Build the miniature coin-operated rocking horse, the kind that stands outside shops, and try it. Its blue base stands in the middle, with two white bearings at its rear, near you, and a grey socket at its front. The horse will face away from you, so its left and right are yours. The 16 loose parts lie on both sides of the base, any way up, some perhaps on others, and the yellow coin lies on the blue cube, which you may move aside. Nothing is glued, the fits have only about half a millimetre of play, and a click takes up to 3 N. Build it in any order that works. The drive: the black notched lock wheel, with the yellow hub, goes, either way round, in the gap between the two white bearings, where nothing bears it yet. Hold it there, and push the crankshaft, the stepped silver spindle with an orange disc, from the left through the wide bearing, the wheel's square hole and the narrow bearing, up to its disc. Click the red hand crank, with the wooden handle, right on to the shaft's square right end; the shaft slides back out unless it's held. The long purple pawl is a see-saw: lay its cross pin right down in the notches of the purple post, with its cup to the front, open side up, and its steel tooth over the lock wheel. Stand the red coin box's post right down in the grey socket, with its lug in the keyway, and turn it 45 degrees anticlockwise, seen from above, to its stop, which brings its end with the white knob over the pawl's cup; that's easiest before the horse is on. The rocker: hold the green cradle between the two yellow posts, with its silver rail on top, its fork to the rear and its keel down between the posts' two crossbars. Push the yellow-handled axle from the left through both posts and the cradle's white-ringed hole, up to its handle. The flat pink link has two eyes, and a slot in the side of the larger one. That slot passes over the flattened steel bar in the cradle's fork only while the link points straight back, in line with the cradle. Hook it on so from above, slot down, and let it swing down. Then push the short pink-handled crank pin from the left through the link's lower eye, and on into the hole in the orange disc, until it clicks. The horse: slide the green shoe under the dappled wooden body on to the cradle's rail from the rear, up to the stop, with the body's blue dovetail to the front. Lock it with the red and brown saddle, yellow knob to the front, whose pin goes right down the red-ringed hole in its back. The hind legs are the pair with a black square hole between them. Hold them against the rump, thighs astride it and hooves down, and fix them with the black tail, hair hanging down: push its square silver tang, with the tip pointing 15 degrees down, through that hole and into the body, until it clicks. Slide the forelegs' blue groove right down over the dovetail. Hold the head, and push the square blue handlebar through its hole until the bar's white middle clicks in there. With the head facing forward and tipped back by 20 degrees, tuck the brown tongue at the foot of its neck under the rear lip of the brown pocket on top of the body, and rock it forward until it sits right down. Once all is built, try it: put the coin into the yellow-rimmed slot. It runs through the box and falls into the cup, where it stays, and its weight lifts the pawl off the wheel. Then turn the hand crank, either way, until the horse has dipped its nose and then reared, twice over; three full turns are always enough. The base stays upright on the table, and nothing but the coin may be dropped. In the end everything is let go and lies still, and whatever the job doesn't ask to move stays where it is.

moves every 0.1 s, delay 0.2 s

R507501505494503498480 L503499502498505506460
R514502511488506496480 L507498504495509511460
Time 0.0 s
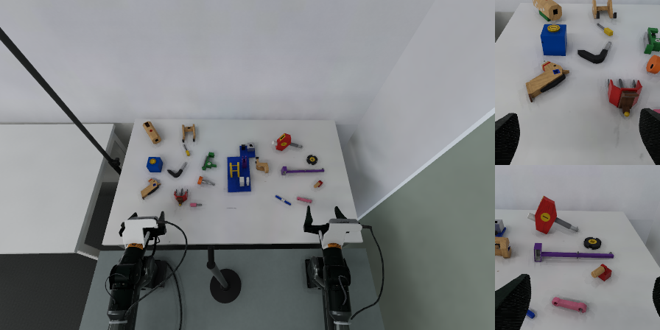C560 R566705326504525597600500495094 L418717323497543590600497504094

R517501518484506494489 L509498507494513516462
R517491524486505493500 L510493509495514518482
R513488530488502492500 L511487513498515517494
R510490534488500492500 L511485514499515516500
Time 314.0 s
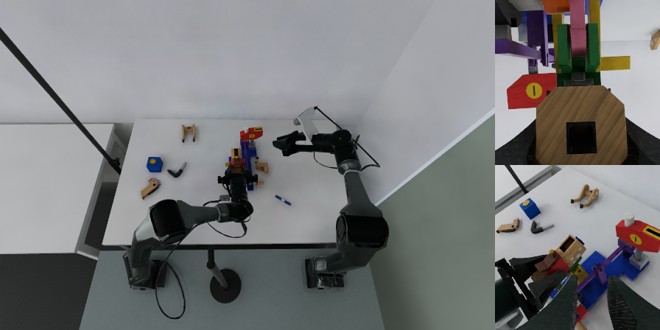C560 R527678374427555540562527574026 L494711372494533594400500493047

L499499500500499500520
L499499500500500500517
hold
L499498500
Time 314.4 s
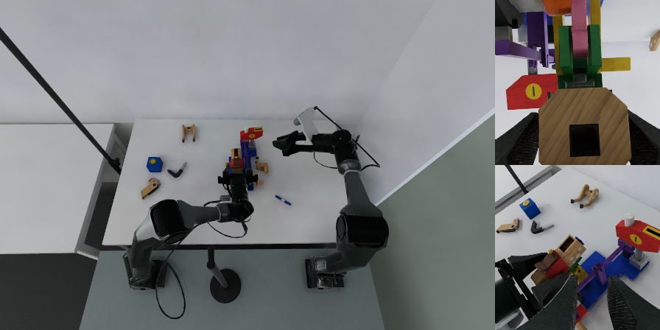C560 R527678374427555540562527574026 L494712372493534594400500493065

hold
hold
hold
hold
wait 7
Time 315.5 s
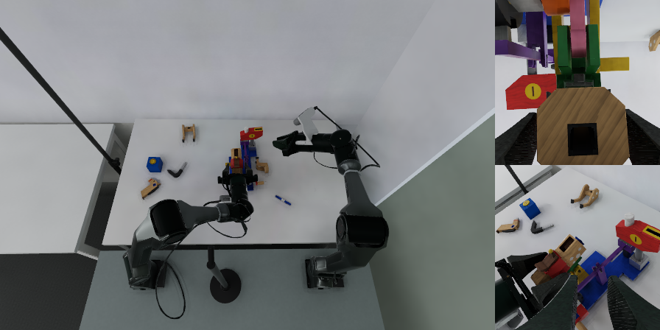C560 R527678374427555540562527574026 L494712372493534594400500493065

hold
R500504502493504502516 L501497490
R499507503487507505516 L502494479
R499510505482510507508 L503491471
R499513506480511507500 L503491468
R500513507479512506500 L502491468
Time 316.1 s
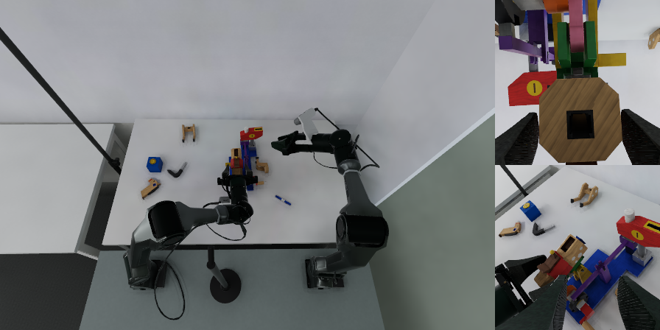C560 R527679374427556539565537567042 L494710368494533594400500494065

R500513507479512506500 L501492468
R500513506479512506500 L493488472495501498500
R500513505479511506500 L486485476491503495500
R499511504482510505500 L475482487489504492500
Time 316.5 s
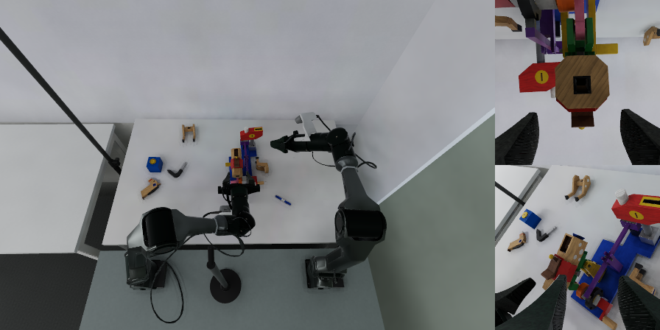C560 R527683377428559537569556546042 L495705358495534594400501494065

R499510503484508504500 L470484496488504490500
R499509503486508504500 L468487502488505490500
R500506502491505502500 L479495504491504493500
R500506502490505502500 L479498500492505492500
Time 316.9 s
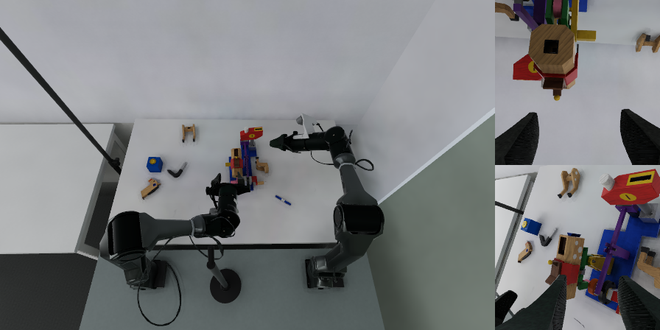C560 R527686378429561534570567526042 L484696355501544590401512496065

R500507503489506502500 L476500498491507490500
R500508503488507502500 L473499496490508488500
R500509503487507502500 L472501493491508486500
R500509502486508503500 L473505489491509485500
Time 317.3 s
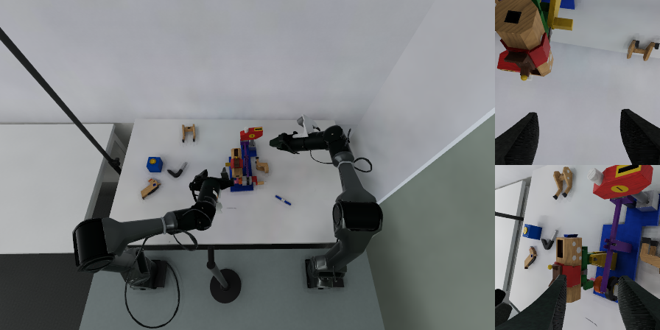C560 R527688379429563532569572512042 L472691356509549587403522497065

R500509502487507503500 L479507488492509485500
R500510502485509503500 L481508486493509484500
R500511503483510503500 L483507484495508482500
R501512503482512503500 L490505485498508483500
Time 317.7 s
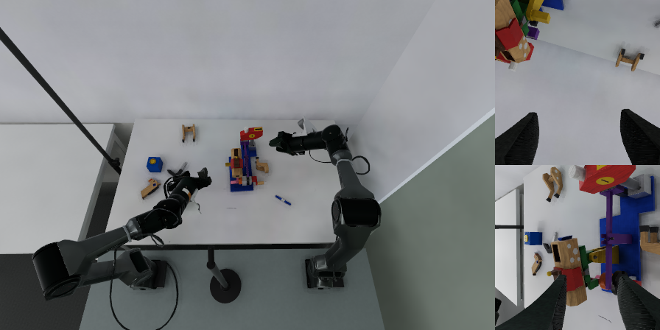C560 R527691380430565529566575493042 L456690353517552583406535497065

R501513503481512503500 L498503488500507484500
R501513503481512502500 L510501494500507488500
R501513503481512502500 L518501499499507490500
R501513502481513502500 L523501502499507492500
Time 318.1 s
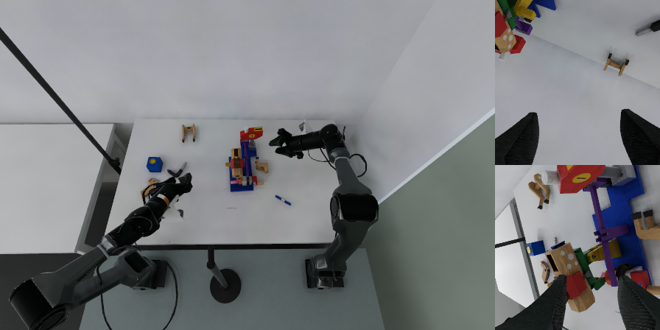C560 R527695382431567526559574468042 L446691348523550583411545497065

R501513501481513502500 L524501503499507492500
R501513501481513502500 L524500503499507492500
R501513501481513501500 L524500503499507493500
R502513501482513501500 L521500503499506494500
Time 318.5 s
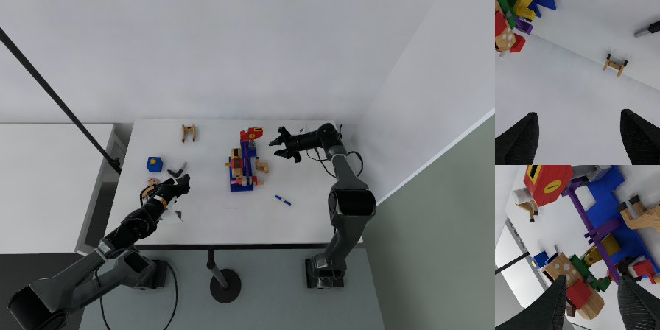C560 R527700383432570523549566443042 L447691347524550583412547498065

R502513501482513501500 L517499502499505495500
R502513501482513500500 L514496502500504495500
R502513501482513500500 L509496501501503497500
R502514500482514500500 L505497501
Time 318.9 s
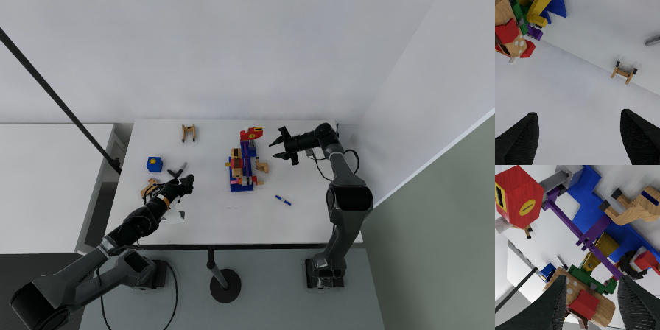C560 R527704384434572519535553423042 L451692348530550581414550500065

R502514499482514500500 L502498500
R502514500482514499500
R503514500482514499500
R503514499482514498500
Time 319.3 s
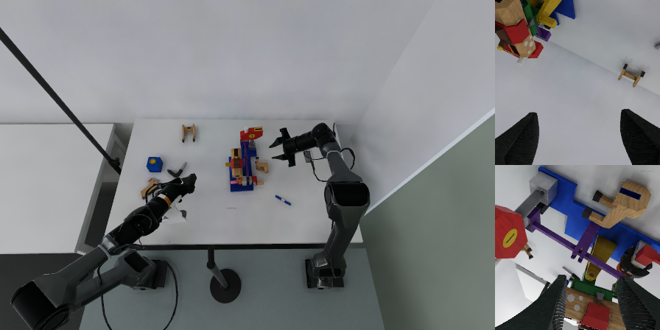C560 R528709385435575516519536409042 L452692348531549581414551502065

R503515498482514498500
R502515499483514498500
R502516499483514498500
R500516499486512498500
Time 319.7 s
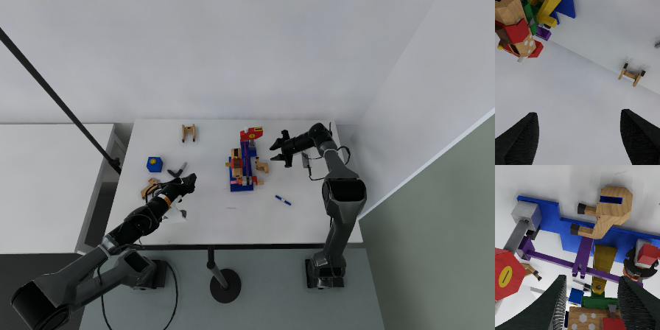C560 R528715386438577512501516401042 L452691348531549581414551502065

R500514498489509498500
R500511499492506497500
R500509500494504497500
R502506500497502497500
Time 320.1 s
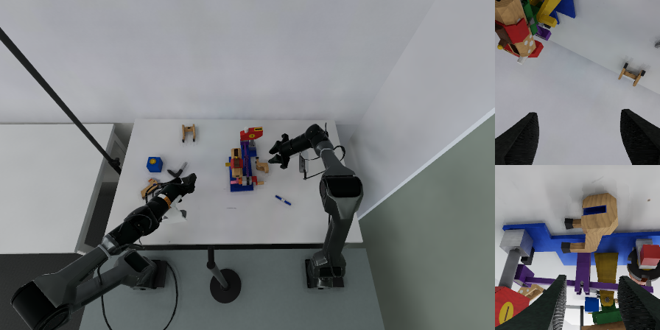C560 R527720385439579508488501401042 L452691348531549581414551502065

R501505500
R500505500
R498507500501499497500
R499506499
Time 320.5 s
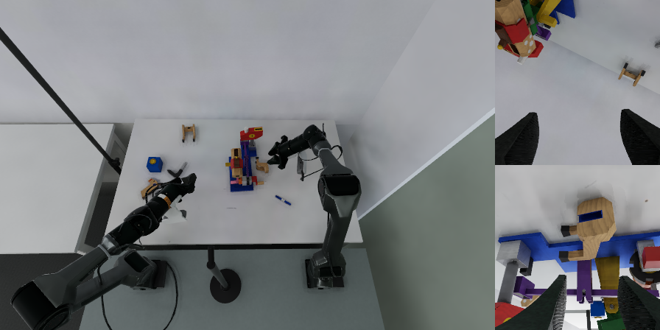C560 R526722386439579507485497401042 L452691348531549581414551502065

R501504498
R503502498
R503501498
R503501497
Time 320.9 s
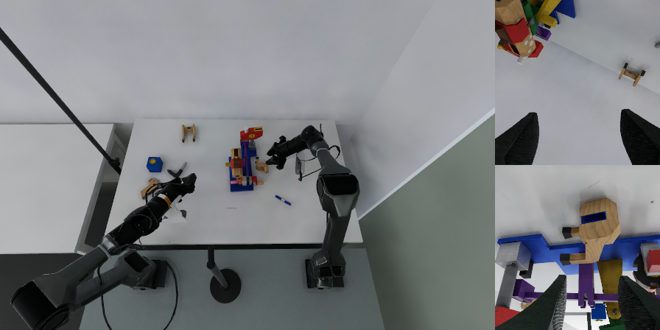C560 R525723386440580508485498401042 L452691348531549581414551502065

R503501497
R503501498
R502500499
R501499499
R501498499
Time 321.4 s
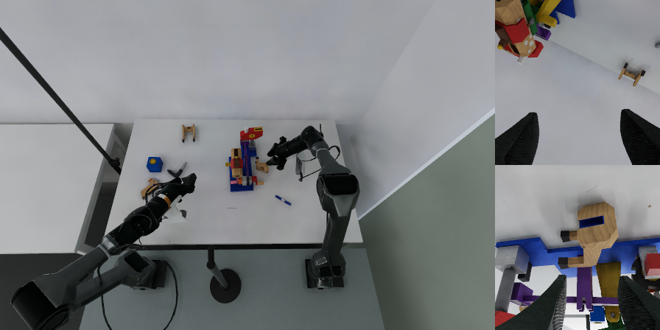C560 R526724386441580507485498401042 L452691348531549581414551502065

R500498500
R500498500
hold
hold
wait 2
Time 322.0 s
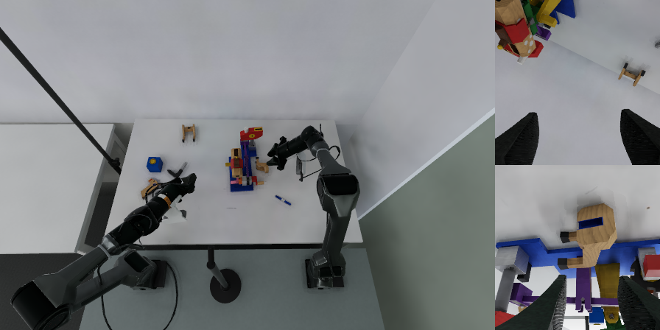C560 R526724386441581507486498401042 L452691348531549581414551502065

hold
R494508501500500500488
R489515501500500500488
R490515502500500500494
R489517501
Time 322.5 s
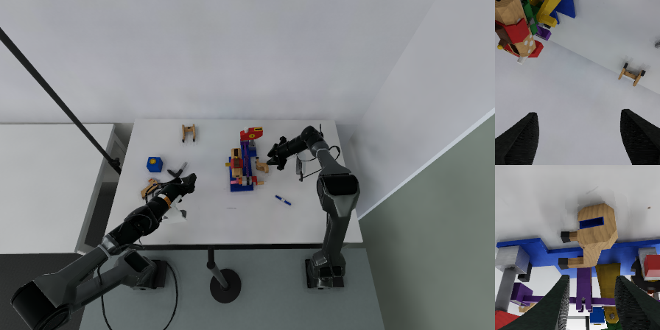C560 R526725386442581508485499401031 L452691348531549581414551502065

R489516501
R491515502
R491513502
R492512501
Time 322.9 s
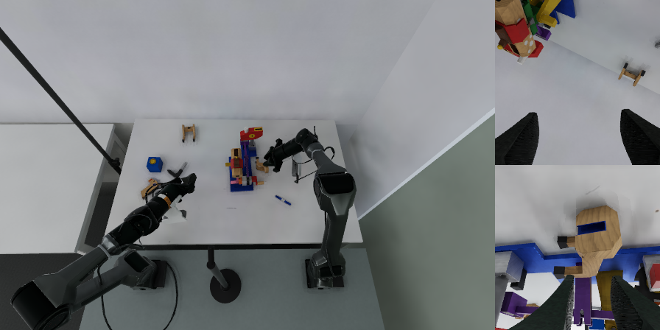C560 R522729386442581507486499401031 L452691348531549581414551502065

R493510501
R493510501499499501500
R493511501
R493510502
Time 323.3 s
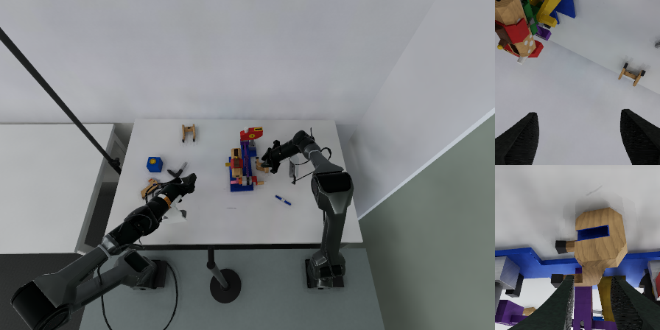C560 R520731386442581507486499401031 L452691348531549581414551502065

R495506503
R497503503
R498501503
R498501503
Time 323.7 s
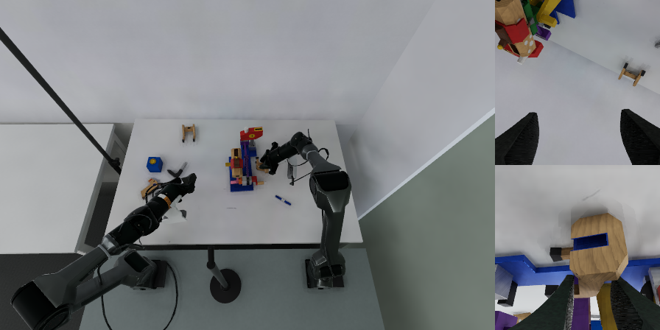C560 R519734386442581506487497401031 L452691348531549581414551502065

R498501503
R498501502
hold
hold
hold
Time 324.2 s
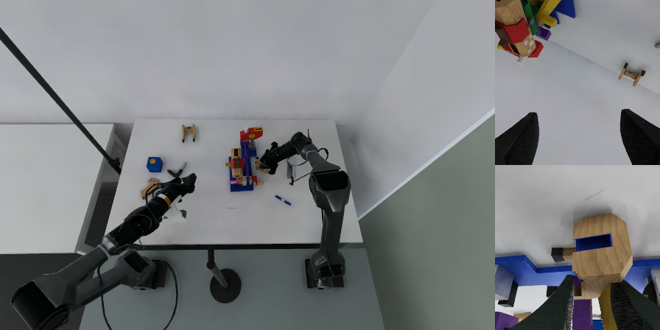C560 R519734386442581506487498401031 L452691348531549581414551502065

hold
R500500500500500500470
R500500500500500500470
R500500500500500500484
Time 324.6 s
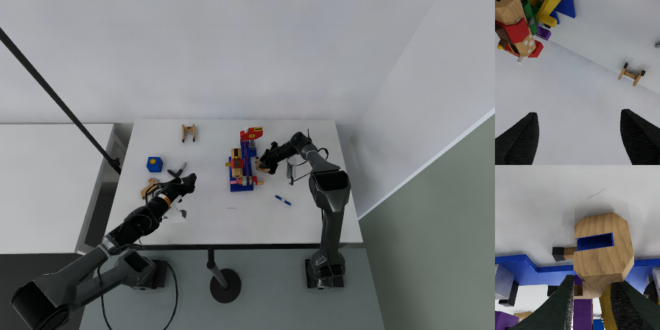C560 R519734386442581506487498401017 L452691348531549581414551502065

R500499500500500500487
R500499500500500500487
R500500500500500500487
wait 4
R500489500
R500478500
R502469500503499498490
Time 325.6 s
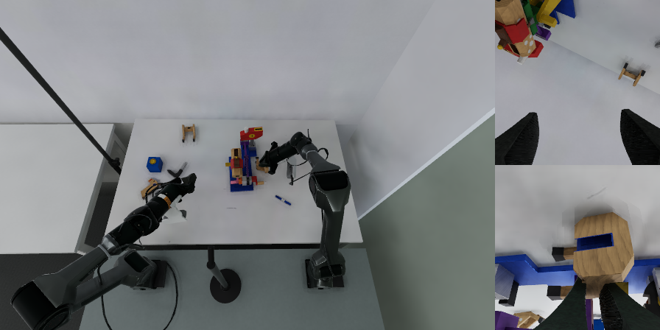C560 R519734387441581506487498401015 L452691348531549581414551502065

R505464499506496496490
R511472500511493492490
R516481502515491490490
R518489504518490488490
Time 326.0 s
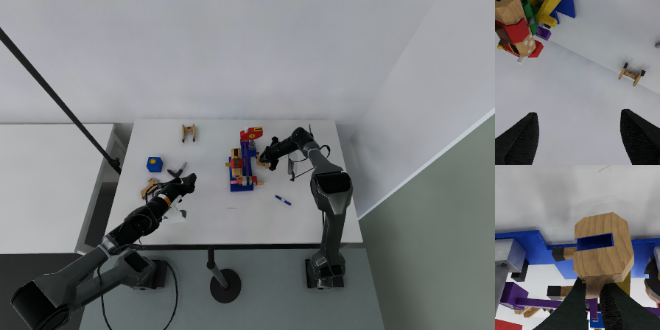C560 R519725388443582510489505401015 L452691348531549581414551502065

R520493506520490486490
R521495508521490485490
R521495509521490485490
R521494510521489485490
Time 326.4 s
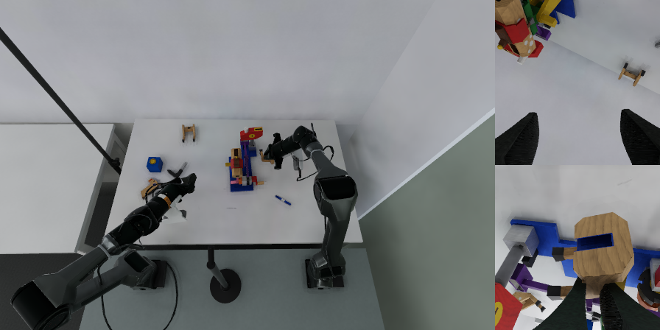C560 R524721388452585519502523403015 L452691348531549581414551502065

R521495512521489484490
R520494514521488483490
R520494516521488483490
R520493517521488483490
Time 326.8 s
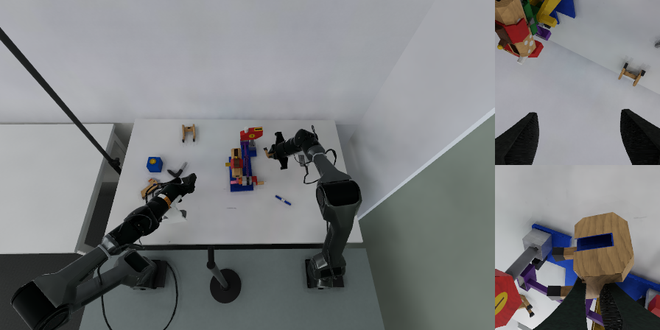C560 R529720390460587529519539410015 L452691348531549581414551502065

R520493518521488482490
R519491518521488482490
R518490519521488482490
R518488520522487481490
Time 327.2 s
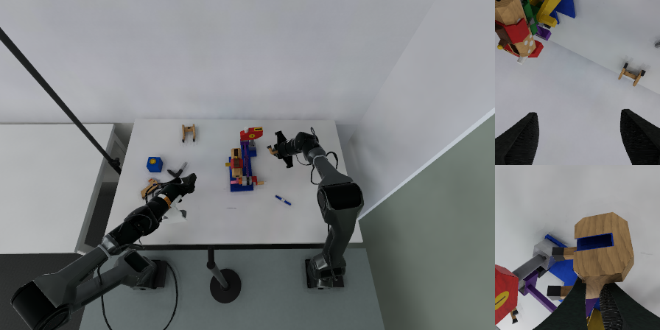C560 R533719393469587539537549421015 L452691348531549581414551502065

R517487521522487481490
R516485521522486481490
R514484522522486481490
R513482522523486481490
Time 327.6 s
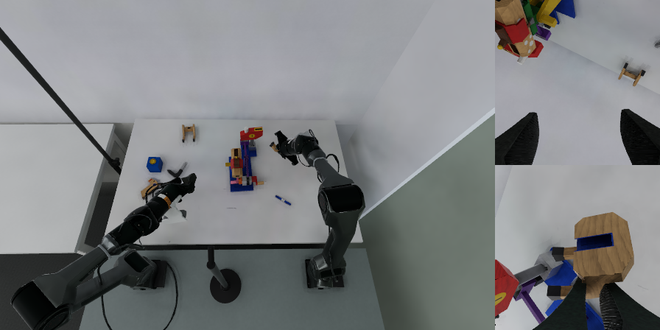C560 R536718396475584548556553436015 L452691348531549581414551502065

R512481522523486480490
R511479522523486480490
R509477522523486480490
R507476522523485481490
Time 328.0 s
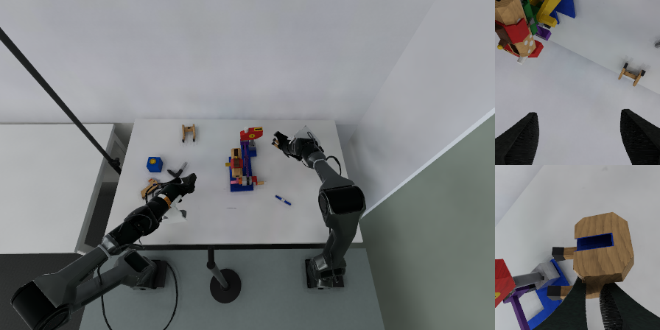C560 R539716399481580557573550454015 L452691348531549581414551502065

R506474522523485481490
R504473521524484481490
R503472521524484480490
R500470520524484480490
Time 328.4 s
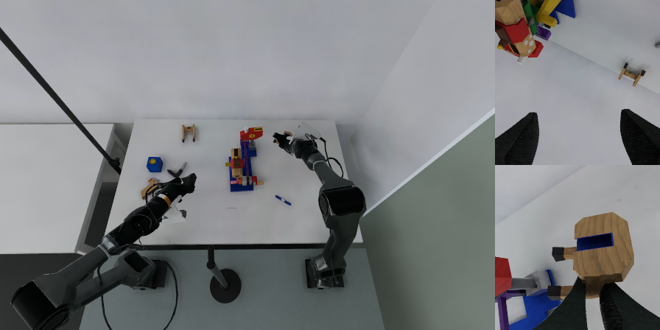C560 R540714402484574566587542474015 L452691348531549581414551502065

R498469520524484481490
R496468519524484482490
R494467518525483482490
R492466516525483482490
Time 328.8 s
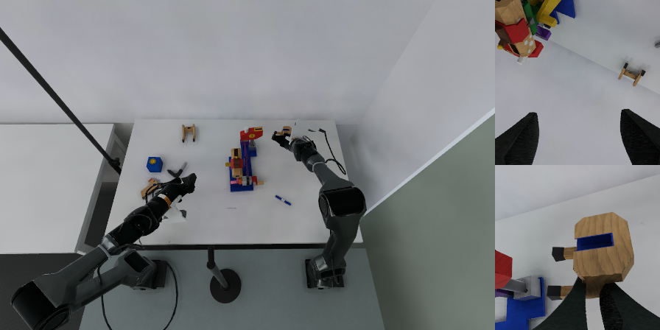C560 R540711405486567573596528493015 L452691348531549581414551502065

R490465515525482482490
R487465514525482483490
R485464513525482483490
R482464511525481484490
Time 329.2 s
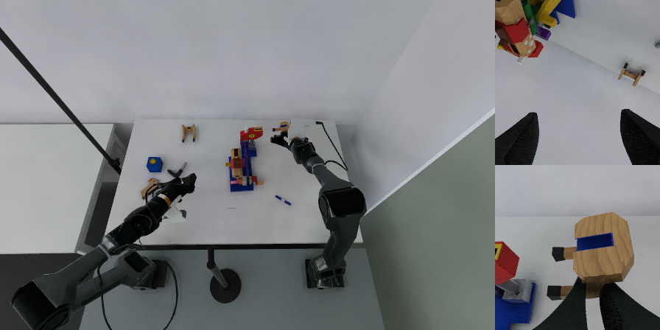C560 R539708407484559579599510512015 L452691348531549581414551502065

R480464510525480484490
R479464508525480484490
R477464506524480485490
R474465504524480485490
